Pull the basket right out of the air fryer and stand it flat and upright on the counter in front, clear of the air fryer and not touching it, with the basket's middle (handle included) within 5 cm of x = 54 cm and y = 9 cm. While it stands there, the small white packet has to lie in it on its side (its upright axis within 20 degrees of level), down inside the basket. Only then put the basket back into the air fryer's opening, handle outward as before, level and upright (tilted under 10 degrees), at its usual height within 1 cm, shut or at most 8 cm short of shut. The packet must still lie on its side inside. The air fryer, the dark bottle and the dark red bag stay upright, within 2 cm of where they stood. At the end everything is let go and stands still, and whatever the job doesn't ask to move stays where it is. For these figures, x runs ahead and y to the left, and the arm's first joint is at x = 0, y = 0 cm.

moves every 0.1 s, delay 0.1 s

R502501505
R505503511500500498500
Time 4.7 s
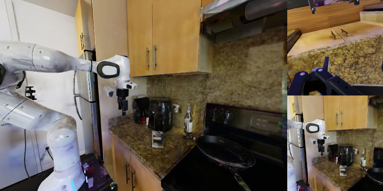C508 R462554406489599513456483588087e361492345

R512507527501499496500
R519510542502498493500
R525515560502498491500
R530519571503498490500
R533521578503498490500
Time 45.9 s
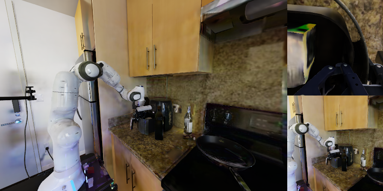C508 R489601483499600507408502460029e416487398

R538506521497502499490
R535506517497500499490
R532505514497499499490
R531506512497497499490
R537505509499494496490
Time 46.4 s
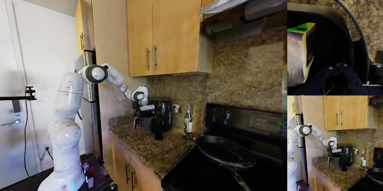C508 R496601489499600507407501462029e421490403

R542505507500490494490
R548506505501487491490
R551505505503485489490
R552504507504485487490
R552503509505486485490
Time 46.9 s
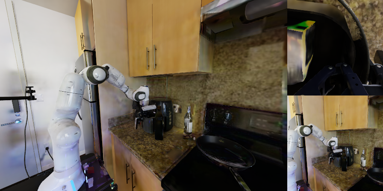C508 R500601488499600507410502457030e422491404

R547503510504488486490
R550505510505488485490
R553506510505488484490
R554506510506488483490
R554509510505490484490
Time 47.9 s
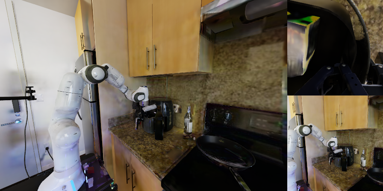C508 R501601488503599511414508449033e421490402

R555514510503493487490
R555514510503493487490
R555514510503493487490
R555514510503493487490
R555514510503493487490
R555514510503493487490
R555514510503493487490
R555514510503493487490
R555514510503493487490
R555514510503493487490
R555514510503493487490
R500500500500500500490
hold
R500495500
R500496500
R500497499
R500498499
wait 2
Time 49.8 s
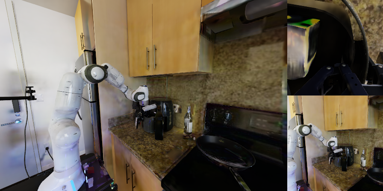C508 R501600488503599512414509450033e421490402

hold
hold
hold
hold
hold
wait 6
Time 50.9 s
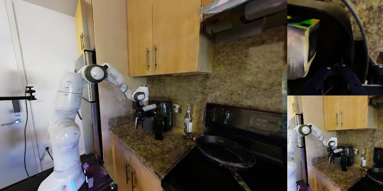C508 R501600488503599512414508450033e421490402

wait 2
R498502503
R496503505499499500490
R494505506498498501490
R492506508
R491507510498498501490
R491508512
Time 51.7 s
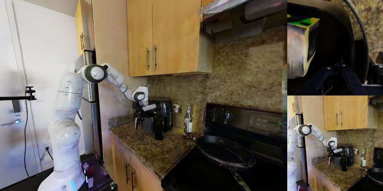C508 R500600487503599510415507448033e420490402

R491508512
R491508512
R491508512
R492508512
R492508512
R491508512
R491508512
R492508512
R492508512
R492508512
R492508512
R492508512
R492508512
R492506505
R493504499
R489504495500499501490
R485504492
R480504490
R476504487500498501490
R475504487
R476503487
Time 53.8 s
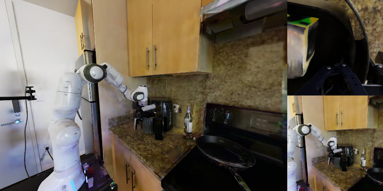C508 R497601486502600510415507447033e419489401

R478503489
R480503490
R482503491
R483503492
R485503493
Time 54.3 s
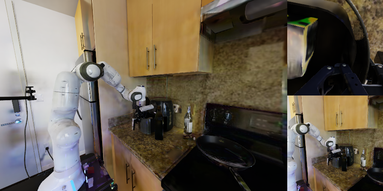C508 R492601483501600509416506446032e416487398

R488503495
R491503496
R493503497
R494503498
R495503499
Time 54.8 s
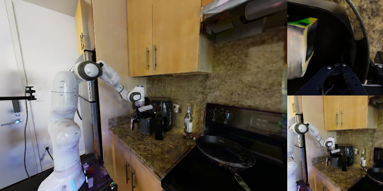C508 R490601482501600509416506446032e415486396

R496502499
R497501499
hold
hold
hold
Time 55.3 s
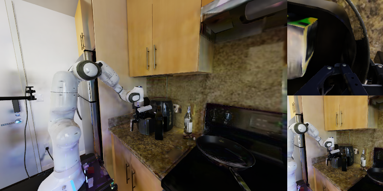C508 R488601482502599510416507446032e414486396

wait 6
R504500497500498501490
R507500493500496501490
R509500490500494501490
R509500487500493501490
R507499490500494501490
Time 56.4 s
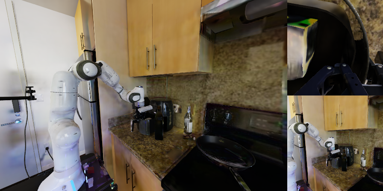C508 R490601480502599510417507444032e414486395

R505499491500496501490
R503499492500497501490
R502499492
R502499491
R503499490
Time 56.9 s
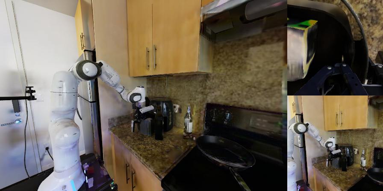C508 R492602478501599510419507442032e415486395

R503499489
R503499488
R503499488
R501499489
R500499491
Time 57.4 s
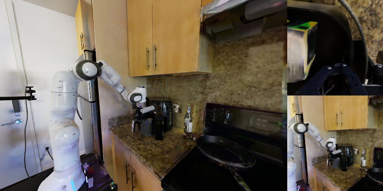C508 R493602476501599511419507441032e415486394

R499499492
R499499493
R499499494
R499499494
R498499496
